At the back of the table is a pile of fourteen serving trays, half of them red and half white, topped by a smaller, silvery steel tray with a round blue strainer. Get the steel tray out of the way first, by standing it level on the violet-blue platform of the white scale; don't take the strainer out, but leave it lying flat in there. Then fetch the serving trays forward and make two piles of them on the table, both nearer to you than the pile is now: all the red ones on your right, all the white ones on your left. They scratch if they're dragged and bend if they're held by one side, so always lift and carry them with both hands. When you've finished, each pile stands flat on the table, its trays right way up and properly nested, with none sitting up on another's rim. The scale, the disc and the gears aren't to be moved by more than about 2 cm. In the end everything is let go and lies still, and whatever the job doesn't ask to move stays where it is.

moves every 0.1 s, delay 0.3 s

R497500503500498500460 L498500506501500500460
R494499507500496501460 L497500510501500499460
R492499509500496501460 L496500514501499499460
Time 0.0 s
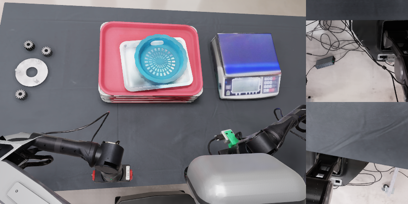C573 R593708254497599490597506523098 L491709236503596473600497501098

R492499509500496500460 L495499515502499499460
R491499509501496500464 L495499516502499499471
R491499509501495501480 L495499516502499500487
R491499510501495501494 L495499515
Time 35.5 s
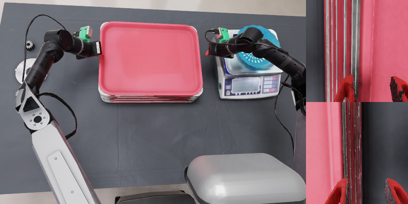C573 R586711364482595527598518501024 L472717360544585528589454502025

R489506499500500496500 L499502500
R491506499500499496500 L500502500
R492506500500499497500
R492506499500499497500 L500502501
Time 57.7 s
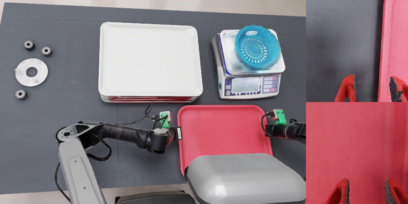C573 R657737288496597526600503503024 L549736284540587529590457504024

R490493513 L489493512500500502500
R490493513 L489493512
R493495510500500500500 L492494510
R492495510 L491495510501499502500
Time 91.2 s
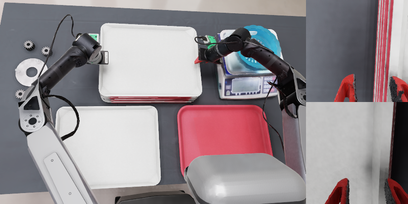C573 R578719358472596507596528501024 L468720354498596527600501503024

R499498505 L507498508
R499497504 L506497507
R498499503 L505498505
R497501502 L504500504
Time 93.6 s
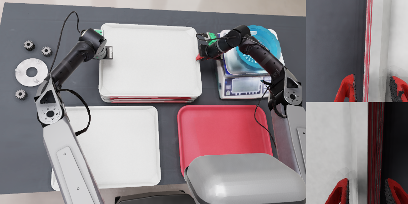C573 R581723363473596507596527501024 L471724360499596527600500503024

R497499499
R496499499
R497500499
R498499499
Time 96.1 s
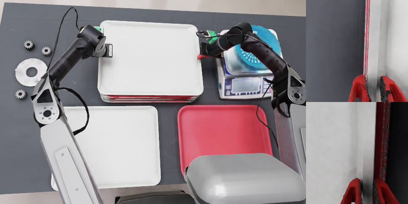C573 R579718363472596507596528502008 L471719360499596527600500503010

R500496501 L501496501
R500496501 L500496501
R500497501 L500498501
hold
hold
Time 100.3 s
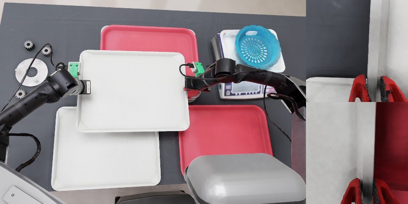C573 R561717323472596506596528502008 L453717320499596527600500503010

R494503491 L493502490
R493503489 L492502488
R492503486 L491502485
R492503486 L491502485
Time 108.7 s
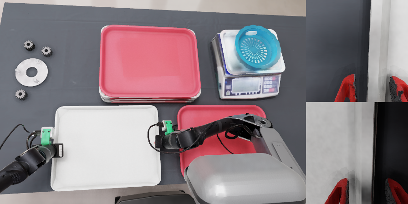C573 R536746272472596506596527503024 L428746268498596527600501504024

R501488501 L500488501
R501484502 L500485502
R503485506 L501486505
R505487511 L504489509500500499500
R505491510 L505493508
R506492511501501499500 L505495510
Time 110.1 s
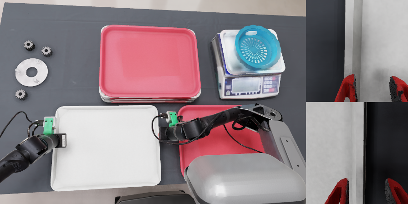C573 R540737280473596507596527504024 L432739277502596528600497504024

R506494512 L505496510
R507494512 L506496511500500499500
R509493515501500499500 L508496514501500498500
R509493516502501498500 L508496515500500498500
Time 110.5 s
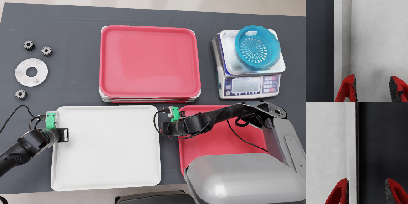C573 R542735284474596508597526503024 L434738282504596528600495504024

R509492516 L508496514500500498500
R508492515 L508495515500501498500
R509492516501501498500 L508495514500501498500
R509492516 L507495515500500498500
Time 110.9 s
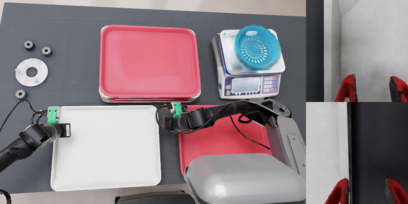C573 R544733289475596509597524504024 L437737286506596528600492504024

R506494511 L505497510
R507494511501500499500 L505497510500501499500
R507494512 L506496511500501498500
R508493514501501498500 L507495514
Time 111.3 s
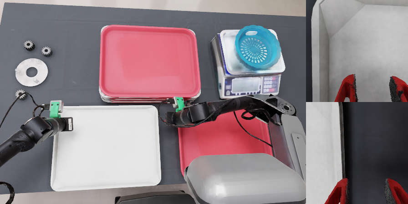C573 R546731295477597510597523503024 L439736292509595529599489504024

R509492515 L508496515500500498500
R508492514502501498500 L509496514500500497500
R509492516 L508495514
R509492515 L508495514500501498500
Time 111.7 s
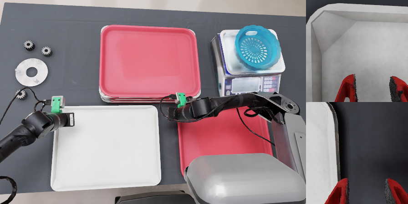C573 R548729298478597511598521504024 L441735297511595529599487504024

R509492515501501498500 L509495515500501497500
R507494511 L506497510
R506494510 L506496510500501498500
R507494511501500499500 L507496512
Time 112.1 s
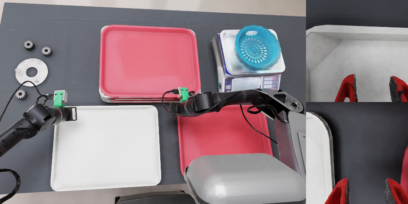C573 R551727304480597513598520504024 L444734302514595528599484504024

R509492515502501498500 L508495515501500498500
R509492515 L509495515501501497500
R509492515501501498500 L508495514500501497500
R509492515 L508495515500500497500
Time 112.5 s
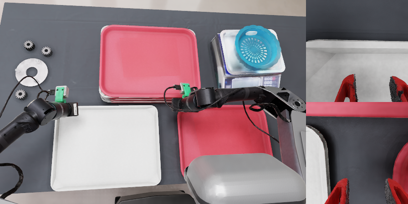C573 R553725308481597514598518504024 L446733306516594528598482504024

R508492514501501498500 L509495515
R508492514 L509495515500501497500
R506494510 L507495510
R507496511502501499500 L506496510501500498500
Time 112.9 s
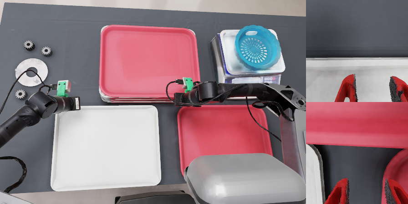C573 R555723313483597515599516504024 L448732311519594528598479504024

R507498512 L507495512501500498500
R508498514501500498500 L508495514500501497500
R509498516501501498500 L509494515500501497500
R508497515502501498500 L509495515
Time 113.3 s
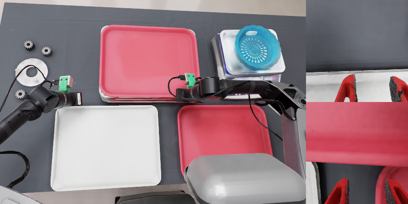C573 R557722316485597516599515504024 L450731315522593529597476504024

R508497514 L510495515501501497500
R508497514501501498500 L510495515500501497500
R509498515 L508495514500500497500
R506498510 L507495510
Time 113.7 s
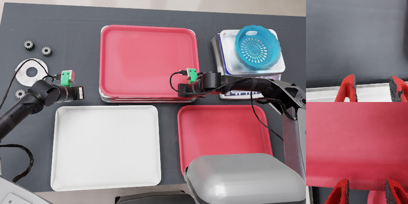C573 R559722322487597518599513504024 L452730320525592529596473504024

R506498510501500499500 L507496510
R506498512 L507495512500501498500
R507498514501501498500 L509494514500501497500
R508497515 L509495514500500497500
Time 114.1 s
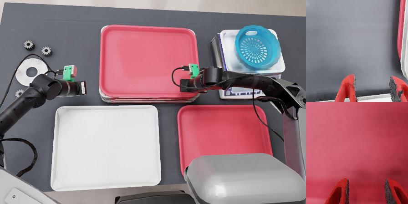C573 R562722327489597520599511504024 L455729325528592529595470504024

R508497514501501498500 L509495514500501497500
R508498514 L509495514
R507498514501500499500 L509494515501500498500
R506498514502500499500 L510494515500501497500
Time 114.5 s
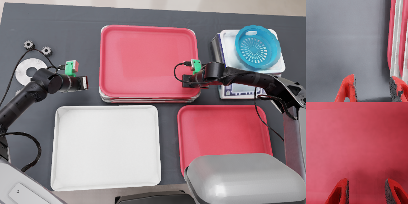C573 R565722333491597521600509503024 L457728330532591528594466503024

R503498509 L507495510
R503498509 L507495511
R504497512501500499500 L507496512500500498500
R506497514 L509495514
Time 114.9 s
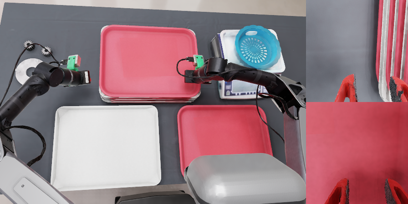C573 R568722337492597522600507503024 L459726335534590529593464503024

R506497514501501498500 L509495513500501498500
R505498514 L510494514500501497500
R505498514 L509495514
R505498513501500499500 L509495514500501498500
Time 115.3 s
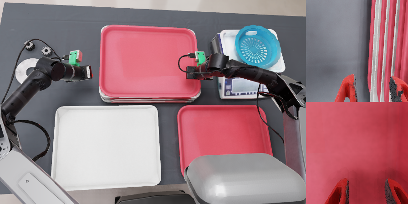C573 R570722342494597524600506503024 L461725339536589529592462504024

R505497513 L510495513
R502497509 L507496509
R502497510501500499500 L508496509500501498500
R503498511 L508496511
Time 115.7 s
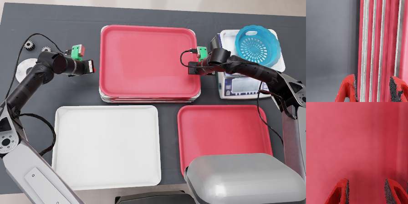C573 R573722348496597525600504502024 L464724346539587529591459503024

R504498513 L508495513
R505497514501501500500 L510494514500501498500
R504497513 L511495513
R503497512501500499500 L509496512
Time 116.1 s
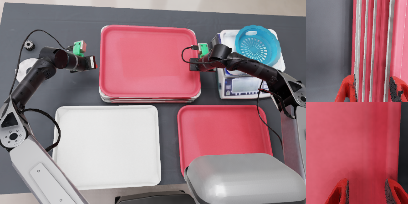C573 R575722352497597525600503503024 L465724349540587529590457503024

R503498510 L509496510500501498500
R502497509 L508495510
R501497509 L506496509
R501497508 L507496508
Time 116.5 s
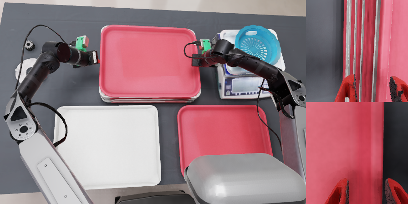C573 R578722358498596527600501502024 L468722354542586529589455503024

R499497505 L506496505
R499498504501500500500 L505498504
R499499505 L504499504500500499500
R500500505 L504500505
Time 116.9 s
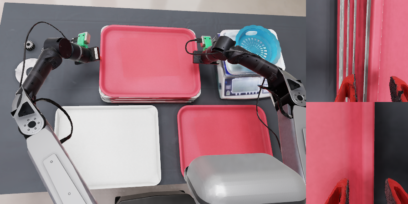C573 R579722360498596527600501502024 L470722357542586529589455503024

R501500505 L505500504
R499500503 L504500502
R499501502 L503501501
R498502501 L501502500
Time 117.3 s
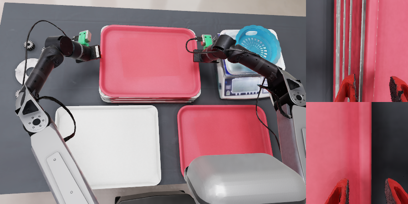C573 R580722362499596528600501502024 L470722360543585530589454503024

R498503500 L502503500
R498504499 L502504499
R498504499 L502503499
R498503500 L502503499499501499500
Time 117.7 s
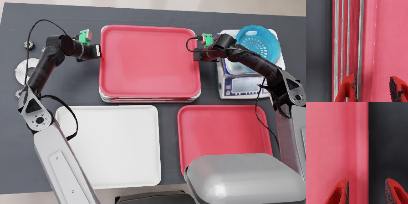C573 R580722363498596528600501502024 L471722360543585530589454503024

R498503500 L501502500
R498503500 L502503499
R499503500 L503503499
R499502500 L502503499
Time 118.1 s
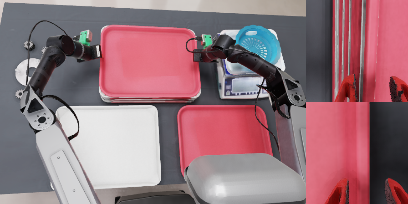C573 R580724363498596528600501502024 L471724360543585530589454503024

R499502500 L501502500
R498502500 L501502500
R498502500 L502502499
R498502500 L502502498
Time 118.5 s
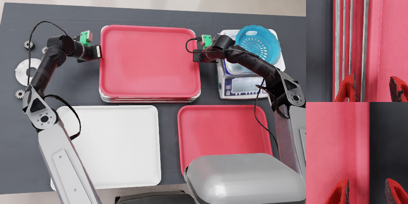C573 R580725363498596528600501502024 L471725361543585529589454503024

R498502500 L502502499
R499503500 L501502499
R498502499 L502502499
R498501499
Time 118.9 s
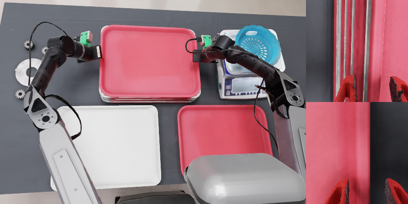C573 R580725364498596528600501502024 L471725361543585529589454503024

hold
hold
hold
hold
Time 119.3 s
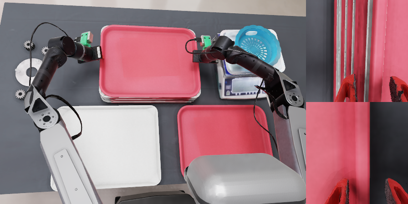C573 R580726363498596528600501502024 L471726360543585529589454503024

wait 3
R500500500500500499475 L500499500500500500476
R500500500500500499475 L500499500500500500476
R500500500500500500488 L500499500500500500488
R500500500500500500490 L499500500500500500492
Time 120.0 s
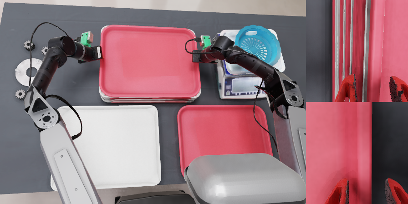C573 R580726364498596528600501502018 L472726360544585529589454503018

R501500500500500500490 L499500500500500500492
R501500500500500500490 L499500500500500500492
R501498500 L499498500
R501495500 L499495500
R500491500 L500491500
R500487500 L499487500
R500482501 L499482501
R500478503 L499478503
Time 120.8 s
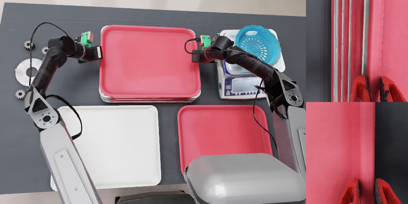C573 R580726363498596528600501502010 L472726360544585529588453503009

R501481504 L499482504
R501487504 L500489504
R500493503 L500494503
R500494502 L500495502
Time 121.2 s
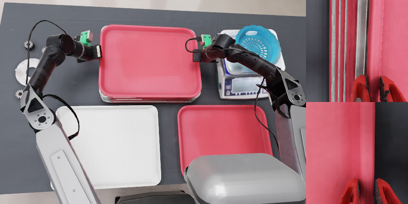C573 R579721363498596527600501502010 L472721359544585528588453503009

R500494502 L500495502
R500494502 L500495502
R500495503 L501496502
R500496502 L501498501
hold
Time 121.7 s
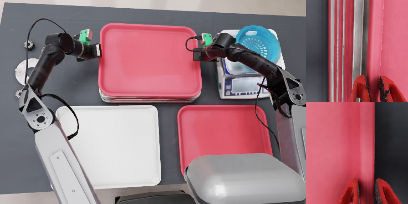C573 R579721363498596527600501502010 L471720360544585528588453503009

hold
hold
hold
R503499495 L503499495
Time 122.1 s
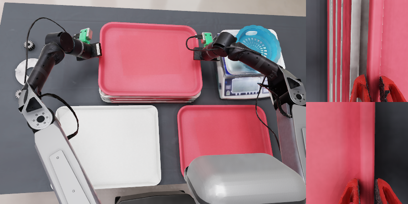C573 R579720363498596528600501502010 L472720360544585528588453503009

R506498490 L507498490
R509498488 L507498488
R511497489 L506497488
R510498488 L506497488
R510498488 L506497488
R510498488 L506497488
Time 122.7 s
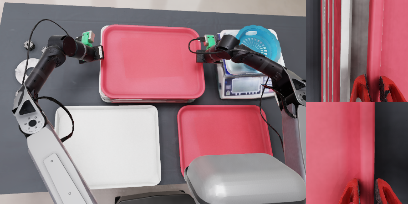C573 R582719359499596527600501502010 L474719356544586528588453503009

R511497489 L506497489
R508498493 L503498494
R508498493 L503498493
R508498491 L505497491
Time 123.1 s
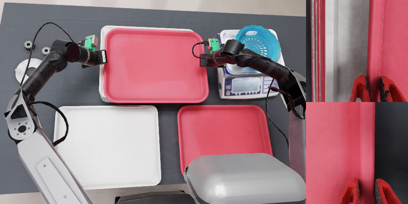C573 R585718355499596527600501502010 L478718351544586528588453504009

R509498489 L507497489
R511498489 L507497489
R511498489 L507497489
R511498488 L508497489
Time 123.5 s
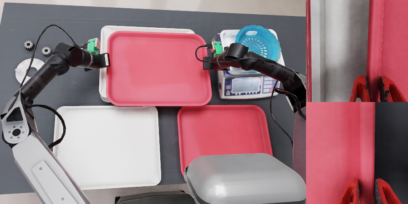C573 R588717351498596527600501502010 L481718348544586528588453503009

R511498488 L508497489
R511498489 L508497489
R507499493 L504498493
R507499493 L504498493
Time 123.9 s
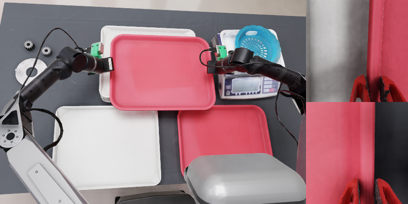C573 R592716346498596527600501502010 L485717343544586528589454503009

R509498491 L506497492
R510498488 L509497489
R511498488 L509497489
R511498489 L508497489
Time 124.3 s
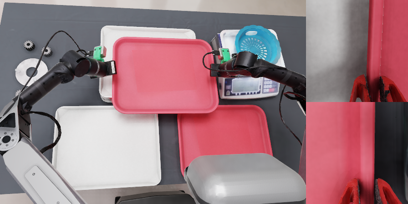C573 R595715343498596527600501503010 L487716339544586528589454504009

R511498489 L508497490
R511498489 L508497490
R511498488 L509497489
R508499492 L506498493
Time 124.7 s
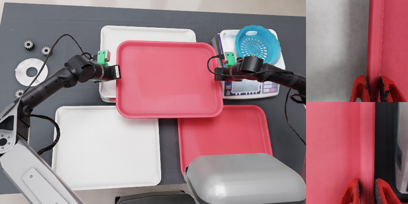C573 R598714339498596527600501503010 L491715335544586528589454504009

R508499492 L505498494
R509499491 L506497492
R510499488 L509497489
R511499488 L509497489
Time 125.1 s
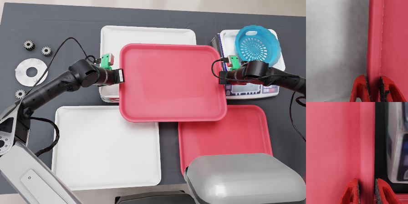C573 R602713335498596528600501503010 L494714331544586528589454503009

R511499488 L509497489
R512499488 L509497490
R512499488 L509497490
R511499488 L510497489
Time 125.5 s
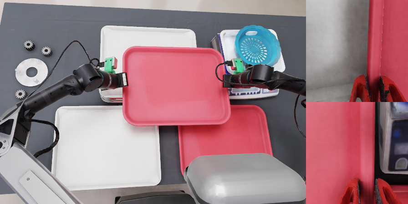C573 R606712331498596528600501503010 L498713327544586528589454504009

R508499492 L506498493
R508500492 L506499493
R510501490 L507499492
R511501488 L510499490
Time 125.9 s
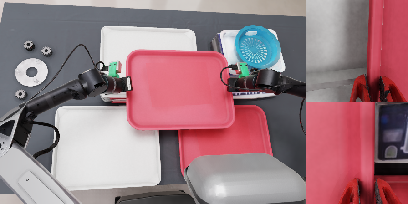C573 R609712327498596528600501503010 L501712323544585528589454504009

R512501488 L510500489
R512502487 L510500489
R512502487 L511501489
R512502487 L511501489
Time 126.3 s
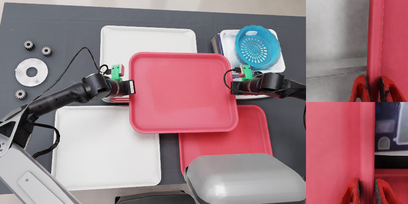C573 R612711324498596528600501503010 L504712320543585528589454504009

R513503487499500499490 L511501489
R509503491 L507502493
R509503491 L507502493
R510503489 L509502490
